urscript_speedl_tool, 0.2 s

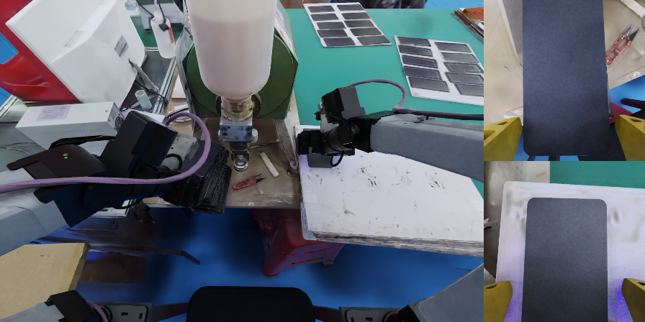R 225 496 372, 1 86 50, 100 -2 0, 90. L -135 422 220, 22 86 45, 92 -3 -39, 77. Camera 561, -1 84 54, 100 1 0

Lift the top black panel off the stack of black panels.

speedl(in_tool([0.008, 0.004, -0.001, -0.03, 0.04, 0.04]), a=5) # right
rq_move(9) # right
speedl(in_tool([0.000, 0.000, 0.000, 0.00, 0.00, 0.00]), a=5) # left
rq_move(82) # left
